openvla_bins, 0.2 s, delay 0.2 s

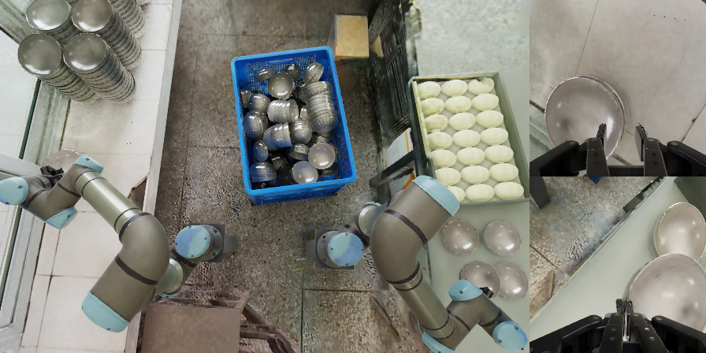R 743 428 1108, 28 -1 96, 69 -70 -21, 4. L -757 26 1133, -20 -5 98, 33 94 11, 37. Camera 1343, -2 -23 -97

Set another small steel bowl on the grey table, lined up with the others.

130 135 149 128 128 128 0 126 128 138 128 128 128 104
